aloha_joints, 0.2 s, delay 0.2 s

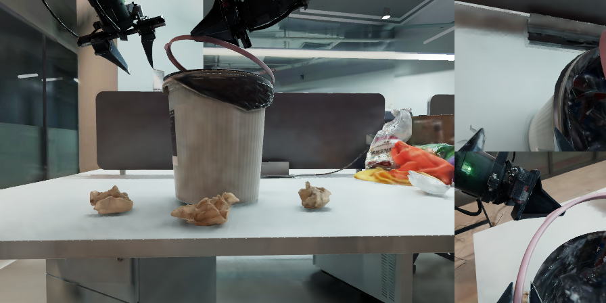R joints 27 108 104 -18 -45 -4, 423 57 328, 24 93 -27, 93 -30 -23, 10. L joints -14 102 105 -40 -3 -21, 504 201 299, 78 -13 -61, 5 -96 27, 49. Camera -33 -7 122, 100 2 -2, 2 -100 0
[-0.241, 1.776, 1.840, -0.692, -0.054, -0.364, 0.55, 0.471, 1.880, 1.823, -0.312, -0.791, -0.069, 0.12]

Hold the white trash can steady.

[-0.241, 1.776, 1.840, -0.692, -0.054, -0.364, 0.55, 0.403, 1.848, 1.781, -0.067, -0.909, 0.226, 0.00]
